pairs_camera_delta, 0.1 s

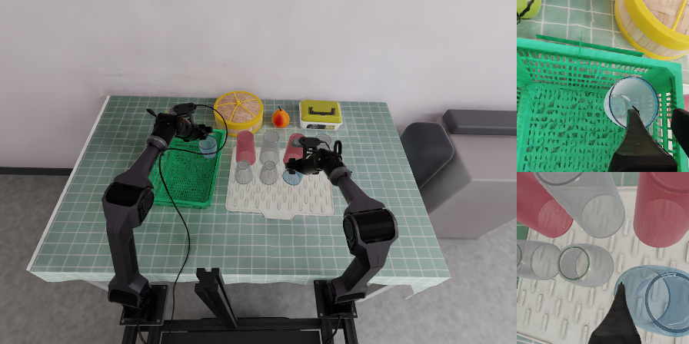R 142 -16 997, -28 8 96, 96 1 28, 61. L -216 -137 1014, 18 2 98, 98 -9 -18, 34. Camera 926, 3 -56 -83

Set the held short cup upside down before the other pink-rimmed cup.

R: position x=+2 y=-2 z=+10 rotation rx=+4.2 ry=+4.0 rz=-5.0 grip=-18 | L: position x=-3 y=-4 z=+13 rotation rx=+2.2 ry=-2.5 rz=+3.5 grip=+1
